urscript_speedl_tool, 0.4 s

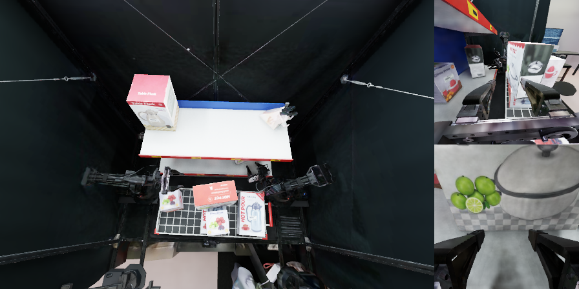R 251 1127 365, -35 31 88, 93 0 37, 55. L -182 976 223, 100 -4 0, 0 -7 -100, 55. Camera 1286, 2 91 41, 100 -2 0

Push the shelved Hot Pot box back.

speedl(in_tool([0.001, -0.001, 0.001, 0.00, 0.00, 0.00]), a=5) # right
rq_move(0) # right
speedl(in_tool([0.000, 0.000, 0.000, 0.00, 0.00, 0.00]), a=5) # left
rq_move(0) # left
